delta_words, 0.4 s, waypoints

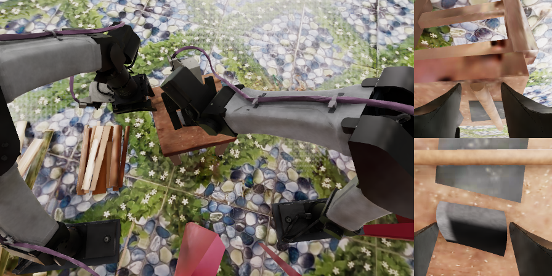R -20 547 259, -25 77 59, 92 0 39, 87. L -146 566 294, 8 100 2, -21 -1 98, 48. Camera 832, 4 95 31, 100 -4 0

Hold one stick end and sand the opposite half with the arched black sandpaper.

R down 4 tipaway 0 L down 2 away 1 tipaway 0 close 6
